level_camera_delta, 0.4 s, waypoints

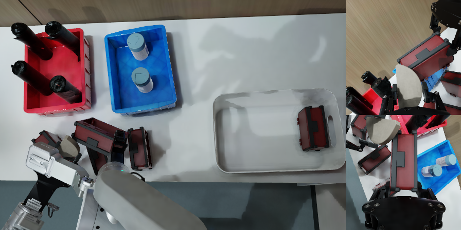R -185 647 97, -24 83 50, 33 -41 85, 46. L -305 672 88, 48 3 88, 77 46 -44, 46. Camera 861, -9 96 25, 100 9 0

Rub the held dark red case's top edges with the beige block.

R497499498500499500454 L560497474496498501495
